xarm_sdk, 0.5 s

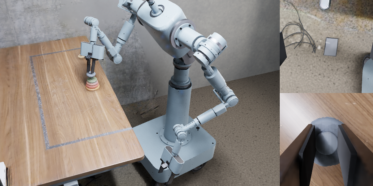R 518 -237 134, 28 21 -94, 60 -80 0, 22. L 352 409 -324, 32 1 -95, -1 -100 -1, 88. Base. Camera 1066 1321 1154, -41 -69 -59, -86 51 0
right.set_servo_cartesian([518.5, -237.0, 134.1, 179.9, -20.3, 36.9])
right.set_gripper_position(211)
left.set_servo_cartesian([351.8, 408.6, -324.0, -179.2, -18.5, -1.0])
left.set_gripper_position(847)
base.move(0.0, 0.0, 0.0)

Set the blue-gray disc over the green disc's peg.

right.set_servo_cartesian([516.9, -237.5, 123.3, 180.0, -20.3, 37.1])
right.set_gripper_position(110)
left.set_servo_cartesian([351.7, 408.7, -324.0, -179.1, -18.5, -1.0])
base.move(0.0, 0.0, -0.1)
